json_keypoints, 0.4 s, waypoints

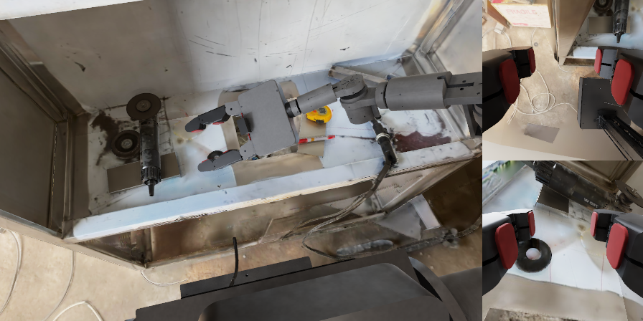R 506 79 46, 7 86 -50, 93 12 34, 106. L 263 491 342, 33 -5 -94, -1 -100 5, 106. Camera 70 44 840, 42 -9 -90, -21 -98 0
{"right": {"points": [497.2, -25.0, 105.7, 447.0, 71.4, 24.7, 564.6, 86.3, 67.5]}, "left": {"points": [223.8, 496.1, 455.1, 262.4, 427.6, 344.7, 263.6, 553.5, 338.9]}}

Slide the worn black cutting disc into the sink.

{"right": {"points": [507.7, -46.7, 103.5, 459.3, 50.4, 22.6, 576.0, 63.9, 65.8]}, "left": {"points": [224.0, 496.1, 455.2, 262.6, 427.5, 344.9, 263.8, 553.4, 339.0]}}
